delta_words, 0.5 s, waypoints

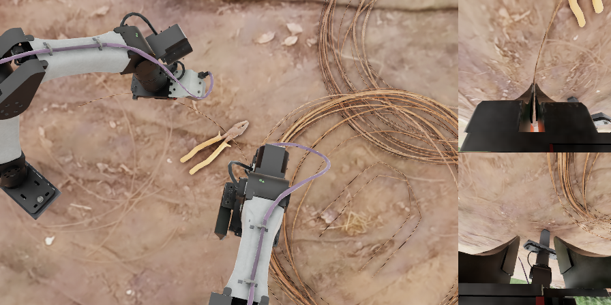R 23 1161 169, -17 99 0, 96 16 -22, 69. L -184 1227 506, 13 99 1, -10 3 -99, 1. Camera 1570, 0 96 29, 100 0 0

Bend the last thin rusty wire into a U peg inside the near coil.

R left 33 down 35 away 6 tipaway 2 ccw 1 open 1 L right 21 up 28 near 27 tipnear 1 cw 20 tipright 1 close 1
